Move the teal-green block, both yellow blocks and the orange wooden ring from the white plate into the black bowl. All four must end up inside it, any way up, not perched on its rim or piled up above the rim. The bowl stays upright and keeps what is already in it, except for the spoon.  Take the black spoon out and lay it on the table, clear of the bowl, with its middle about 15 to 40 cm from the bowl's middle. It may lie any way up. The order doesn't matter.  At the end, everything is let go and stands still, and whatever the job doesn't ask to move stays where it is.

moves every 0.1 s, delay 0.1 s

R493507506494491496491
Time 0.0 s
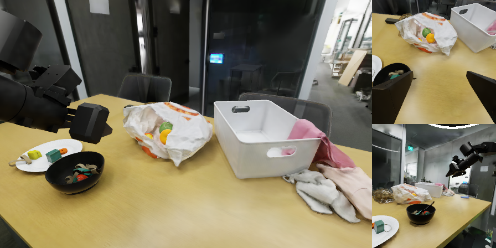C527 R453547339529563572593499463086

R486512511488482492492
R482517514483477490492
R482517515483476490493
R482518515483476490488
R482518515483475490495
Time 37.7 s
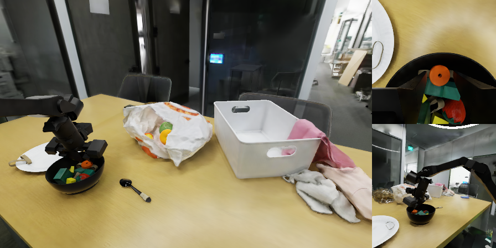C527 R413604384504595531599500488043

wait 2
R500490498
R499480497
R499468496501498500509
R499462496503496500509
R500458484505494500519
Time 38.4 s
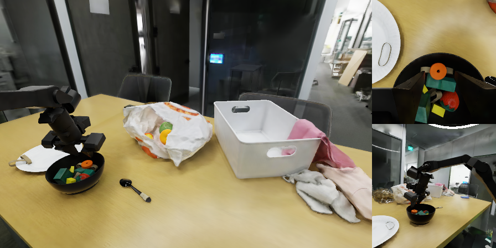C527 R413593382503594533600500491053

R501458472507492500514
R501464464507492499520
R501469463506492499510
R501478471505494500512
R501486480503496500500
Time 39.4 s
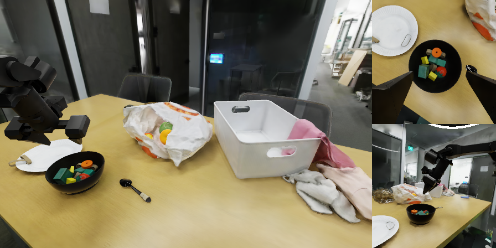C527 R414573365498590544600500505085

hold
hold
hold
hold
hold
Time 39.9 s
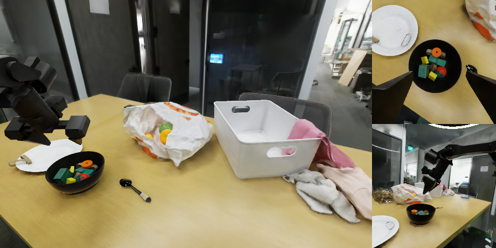C527 R414574365498590544600500505085

hold
hold
hold
hold
hold
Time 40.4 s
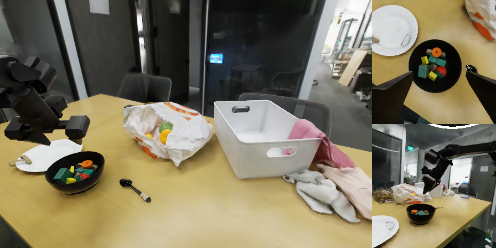C527 R414574365498590544600500505085

done
